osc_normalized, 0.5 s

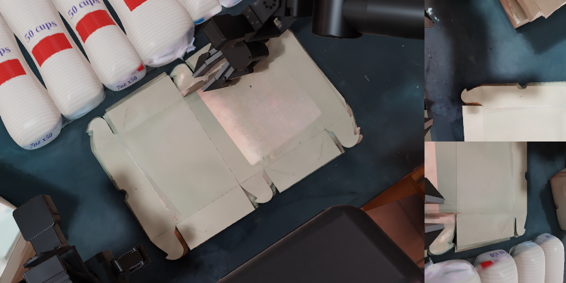R 450 -116 52, 0 71 -70, 100 0 0, 24. L 229 180 170, 0 -17 -98, 0 -98 17, 97. Camera 165 50 1074, 17 -11 -98, -53 -85 0

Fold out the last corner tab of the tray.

[-0.003, 0.016, -0.042, -0.004, 0.000, -0.005, 0.98, 0.000, 0.000, 0.000, 0.000, 0.000, 0.000, -0.80]
